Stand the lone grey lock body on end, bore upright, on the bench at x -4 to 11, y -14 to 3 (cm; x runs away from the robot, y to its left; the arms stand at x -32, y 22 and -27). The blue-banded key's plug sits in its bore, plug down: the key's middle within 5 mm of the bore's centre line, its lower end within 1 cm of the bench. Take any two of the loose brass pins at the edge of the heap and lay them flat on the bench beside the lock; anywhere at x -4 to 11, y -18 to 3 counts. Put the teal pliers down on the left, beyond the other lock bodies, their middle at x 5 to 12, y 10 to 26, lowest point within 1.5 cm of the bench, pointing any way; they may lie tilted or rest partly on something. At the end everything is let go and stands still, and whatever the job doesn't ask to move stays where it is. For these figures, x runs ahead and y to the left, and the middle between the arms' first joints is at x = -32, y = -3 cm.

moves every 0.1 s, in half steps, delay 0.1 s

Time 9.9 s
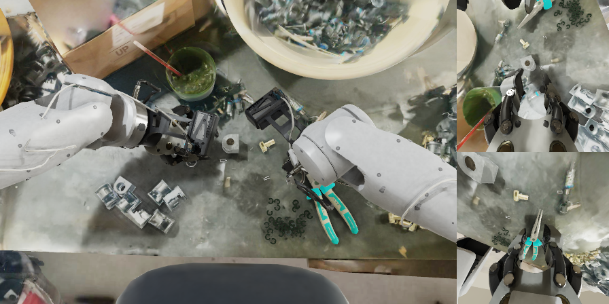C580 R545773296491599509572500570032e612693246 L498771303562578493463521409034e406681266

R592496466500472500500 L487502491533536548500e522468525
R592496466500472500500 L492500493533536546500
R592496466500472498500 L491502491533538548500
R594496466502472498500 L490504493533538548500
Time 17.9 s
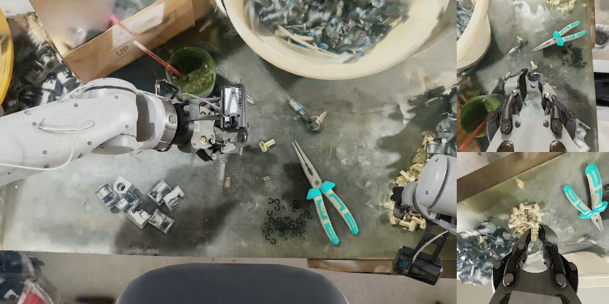C580 R582767279501600501406500534014e621649242 L514761306577564502503499400019e409675271

R415506519500524502490 L496502502
R385508525500534502490e451532575 L496502500
R368510528498536502490e429530589 L496504500
R368510530500536498490 L496504500
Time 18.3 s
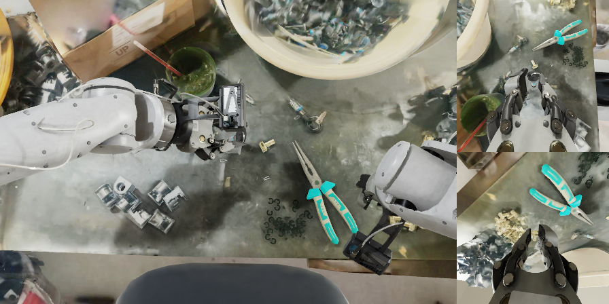C580 R564768283500600501417500555014e614653251 L513761307576564502503500400019e409675271

R366510532500536500490 L498506500
R364510529500536502490 L498508498
R383522527500530500490e398518562 L500510498
R403534522500524500490e407526548 L502510496
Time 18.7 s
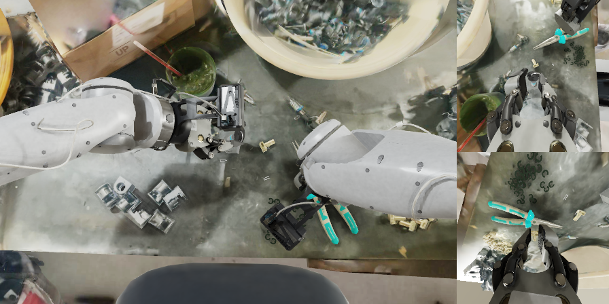C580 R539770289500600500435500576014e598659265 L512762307577564503504500400019e409675270

R449554513502512498490 L502508496
R478568503 L502508496
R496554496 L502506498
R500530496 L502506498
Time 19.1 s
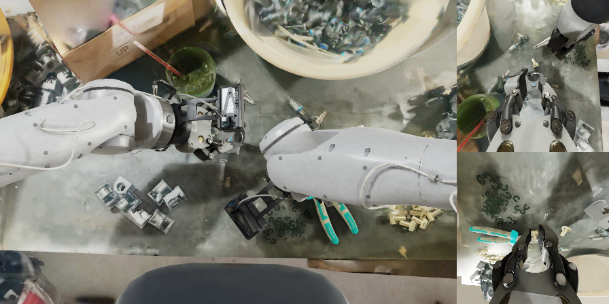C580 R533781290501600501439500579014e588665270 L513763307577564502504499400019e410676270

R498510500500500502515 L502504498
R500504500500500502515
R500502500500502500513
hold
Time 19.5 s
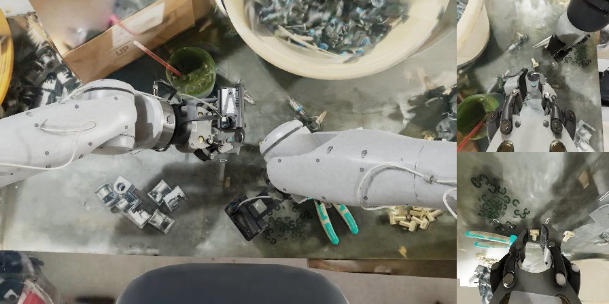C580 R533782290501600501439500579027e587667270 L513764307577564502504499400019e410676271

hold
hold
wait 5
R500480500 L498500500500500496490
R500460500 L498500500500500494490
